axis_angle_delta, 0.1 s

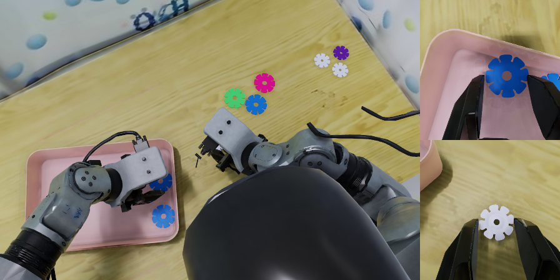R 251 -41 34, 57 30 -77, 46 -89 -1, 30. L 233 89 37, -4 -56 -83, -100 5 1, 40. Camera 87 48 713, 25 -11 -96, -39 -92 0

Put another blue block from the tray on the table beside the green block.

right position: 0.1 -0.5 0.0; rotation: 0.01 0.00 -1.00 0.9; gripper: 2.7
left position: 0.1 -0.1 0.4; rotation: -0.96 0.23 -0.16 0.6; gripper: 3.8
